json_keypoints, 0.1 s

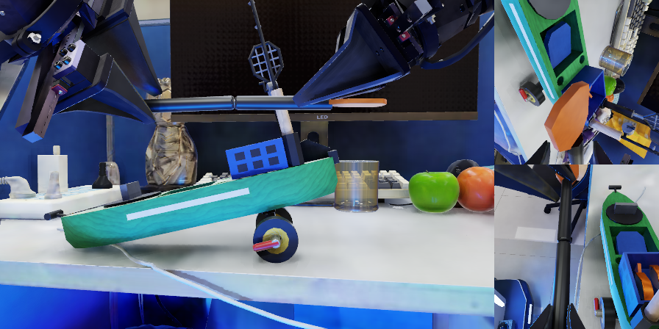R 282 -68 154, 4 82 -57, 100 -5 0, 11. L 278 68 151, 71 -47 -52, 58 -1 81, 28. Camera -33 -16 111, 100 0 -4, 0 -100 0
{"right": {"points": [277.5, -166.0, 222.1, 266.7, -66.8, 153.7, 297.2, -68.3, 153.6]}, "left": {"points": [192.1, 124.8, 213.3, 292.0, 67.7, 171.1, 263.8, 68.3, 131.7]}}

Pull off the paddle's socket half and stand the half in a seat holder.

{"right": {"points": [277.5, -166.0, 222.1, 272.0, -67.1, 153.7, 291.9, -68.0, 153.6]}, "left": {"points": [198.7, 121.2, 214.3, 299.3, 63.2, 175.6, 272.6, 62.7, 136.2]}}
